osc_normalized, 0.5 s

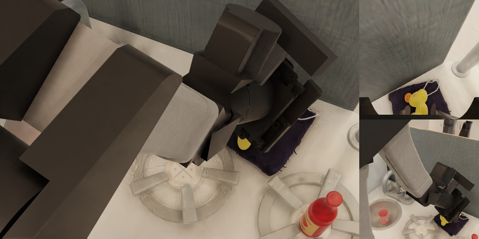R 342 -100 38, 65 -37 -67, -49 -87 0, 50. Camera 20 -119 655, 40 17 -90, 40 -92 0

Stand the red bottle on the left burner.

[-0.062, 0.019, 0.410, 0.003, 0.013, 0.026, -0.36]
